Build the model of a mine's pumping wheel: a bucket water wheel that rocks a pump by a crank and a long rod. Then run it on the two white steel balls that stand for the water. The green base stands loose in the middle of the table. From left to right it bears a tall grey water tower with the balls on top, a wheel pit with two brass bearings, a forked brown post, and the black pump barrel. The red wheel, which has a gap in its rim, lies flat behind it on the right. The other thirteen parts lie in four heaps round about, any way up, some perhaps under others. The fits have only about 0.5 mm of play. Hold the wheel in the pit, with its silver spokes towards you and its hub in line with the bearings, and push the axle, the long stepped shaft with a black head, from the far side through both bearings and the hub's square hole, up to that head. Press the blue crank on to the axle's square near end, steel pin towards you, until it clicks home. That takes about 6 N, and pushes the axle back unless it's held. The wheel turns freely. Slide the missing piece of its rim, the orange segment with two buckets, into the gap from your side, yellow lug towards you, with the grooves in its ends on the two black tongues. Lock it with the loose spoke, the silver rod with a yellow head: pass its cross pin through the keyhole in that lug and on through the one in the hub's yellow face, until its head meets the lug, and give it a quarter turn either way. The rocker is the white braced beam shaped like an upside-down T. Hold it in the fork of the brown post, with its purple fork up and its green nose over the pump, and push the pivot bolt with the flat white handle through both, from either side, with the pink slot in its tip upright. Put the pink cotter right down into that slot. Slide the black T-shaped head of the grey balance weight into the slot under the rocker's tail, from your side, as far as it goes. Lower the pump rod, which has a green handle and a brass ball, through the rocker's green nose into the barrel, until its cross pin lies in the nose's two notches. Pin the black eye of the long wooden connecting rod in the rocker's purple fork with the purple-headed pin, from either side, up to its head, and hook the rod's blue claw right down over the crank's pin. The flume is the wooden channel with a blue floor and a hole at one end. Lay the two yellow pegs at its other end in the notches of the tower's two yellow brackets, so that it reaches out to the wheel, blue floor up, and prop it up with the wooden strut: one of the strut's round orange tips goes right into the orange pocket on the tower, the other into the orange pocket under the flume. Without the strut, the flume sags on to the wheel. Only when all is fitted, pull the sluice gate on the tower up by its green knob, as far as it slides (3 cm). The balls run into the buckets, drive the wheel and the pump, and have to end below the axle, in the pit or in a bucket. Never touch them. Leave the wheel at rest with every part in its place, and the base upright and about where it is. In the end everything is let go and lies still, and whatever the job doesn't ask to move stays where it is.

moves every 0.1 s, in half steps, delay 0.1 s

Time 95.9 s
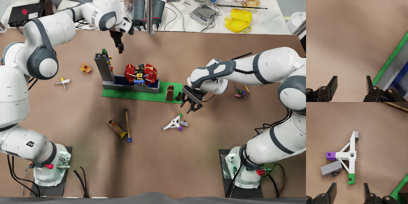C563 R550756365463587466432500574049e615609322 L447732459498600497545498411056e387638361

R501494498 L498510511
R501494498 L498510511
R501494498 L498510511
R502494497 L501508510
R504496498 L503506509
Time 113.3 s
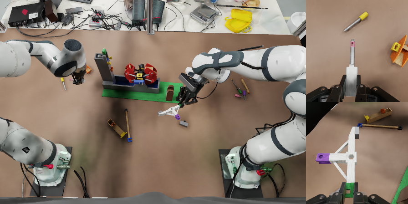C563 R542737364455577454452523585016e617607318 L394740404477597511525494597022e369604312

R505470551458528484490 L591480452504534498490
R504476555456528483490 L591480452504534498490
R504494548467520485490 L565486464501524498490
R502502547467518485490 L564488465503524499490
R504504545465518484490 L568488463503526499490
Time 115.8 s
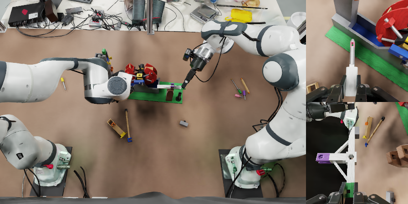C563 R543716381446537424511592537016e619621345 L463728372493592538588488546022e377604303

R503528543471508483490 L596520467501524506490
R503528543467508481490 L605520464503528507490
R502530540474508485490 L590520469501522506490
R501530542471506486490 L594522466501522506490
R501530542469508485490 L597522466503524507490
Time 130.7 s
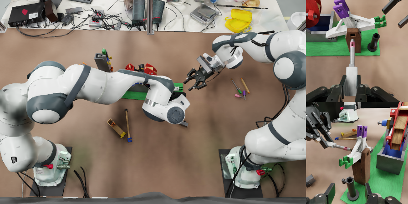C563 R553742397426555461458508591054e627619344 L527741363505587550600500490022e418628323

R502498482517502504500
R502492482509504501500
R503488485504504501500
R503486488502506501500
R503486488502506501500
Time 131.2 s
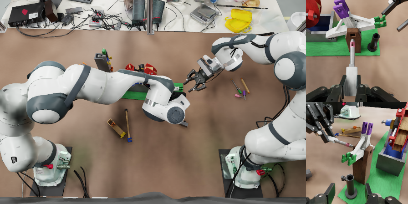C563 R553744396426556463456501590054e627618343 L527741363505587550600500490022e418628323

R503486488502506501500
R503488488
R504490491
R502494494
hold
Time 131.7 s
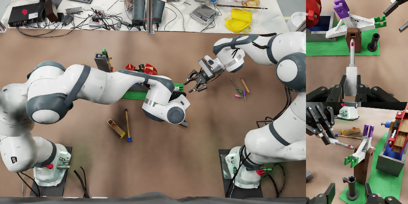C563 R554742395425556466458500591054e627616340 L527741363505587550600500490022e418628323

hold
R498502503
R498504503
R498504503
R498504503
R498504503
R498504503
R498504503
R498504503
R498504503
R498504503
R498502503
R497502505
R498500506
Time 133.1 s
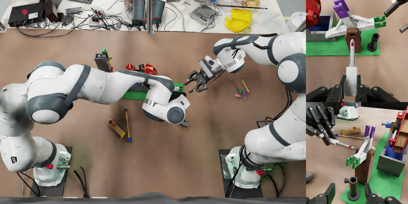C563 R554742394425556466459500591054e627616339 L527741363505587550600500490022e418628323

R498500506
hold
hold
hold
hold
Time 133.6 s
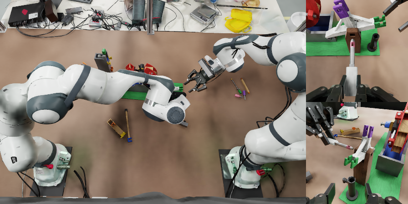C563 R553742395425556466459500591054e627616340 L527741363505587550600500490022e418628323

hold
R492506494 L501500503
R482514491 L500500507
R473520487 L502500511
R468526484 L502500511
R464530481 L504500512
R466528482 L504500512
R474522485 L505498511
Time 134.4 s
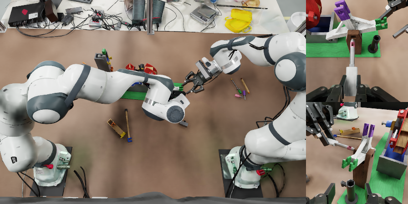C563 R549745393424555466459500591054e626618342 L527741365505586550600500491022e418628324

R478518486 L506498509
R482516488 L506498506
R482514491 L507498504
R483514489 L507498504
R482516488 L507498504
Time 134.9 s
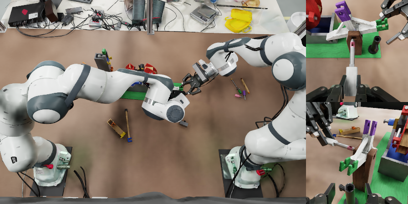C563 R546748392424555466459500591054e625619344 L527741365505586550600500491022e418628324

R482516488 L507498504
R485514490 L507498504
R491510492 L505500503
R494506494 L503502502
R496504495 L502504501
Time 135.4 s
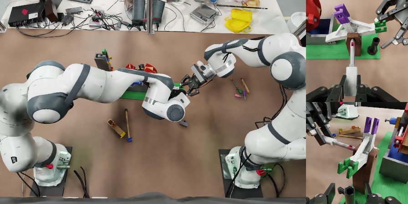C563 R544750391424555465459500591054e624620345 L527740366505586550600500491022e418628324

R496504495501500498460 L501506498
R496504495501500498460 L501506498
R496504495501500498460 L501506498
R498502496501500498463 L502504497
R499502497501500498479 L502504497
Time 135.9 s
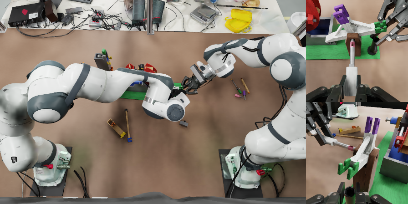C563 R543750390424556465458500591021e624620345 L527740366505586550600500490022e418628324

R505498496501500498480 L502502497
R505498496501500498480
R505498496501500498480
R503498495
R505498496
R505498496
R505498496
R505498496
R505498496
R505498496
R505498496
R505498496
R505498496
R503498495
R503498495
R505498496
R505498496
R505498496
R505498496
R505498496 L499500502498498499490
R505498496 L497498501
R505498496
R505498496
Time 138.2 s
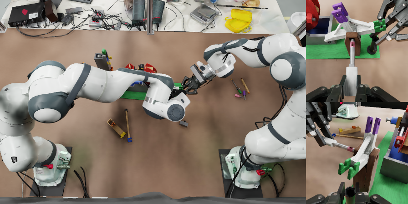C563 R543750390424556465458500591020e624620345 L527741366505587550600500490022e418628324

R505498496 L498500499
R505498496 L499500502
R505498496
R505498496 L501500503
R505498496 L501500503
R505498496 L502500504
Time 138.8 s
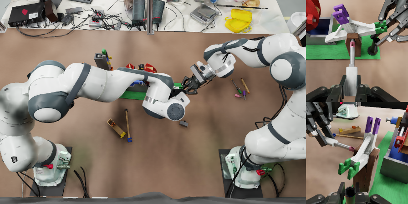C563 R543750390424556465458500591020e624620345 L527741367505587550600500491022e418628325

R505498496 L502500504
R505498496 L501502506
R505498496 L503502507
R503498495 L503502509
R505498496 L503502514
R505498496 L503502517
R505498496 L505502522
R505498496 L504502527
R503498495 L503502531
R505498496 L502500533
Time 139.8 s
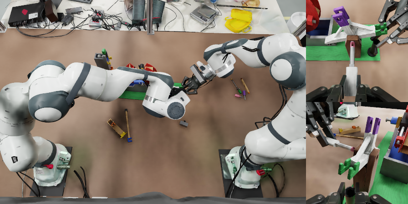C563 R543750390424556465458500591020e624620345 L527741368505587550600499491022e418629325

R505498496 L503502531
R505498496 L503502528
R503498495 L504504527
R503498495 L504504527
R505498496 L504504527
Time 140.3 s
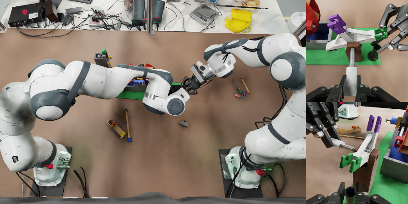C563 R543750390424556465458500591020e624620345 L528740372505587550600499492022e418629327

R505498496 L502504526
R503498495 L502504526
R503498495 L502504526
R503498495 L502504526
R503498495 L503504528
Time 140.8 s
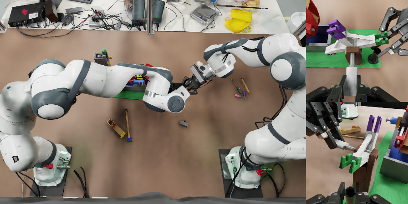C563 R543750390425556466459500591020e624620345 L528740375505587549600499492022e418630328

R503498495 L503504528
R503498495 L503504528
R503498495 L502504533
R503498495 L504504538
R503498495 L504504541
R503498495 L504504545
R503498495 L505504551
R503498495 L504502555
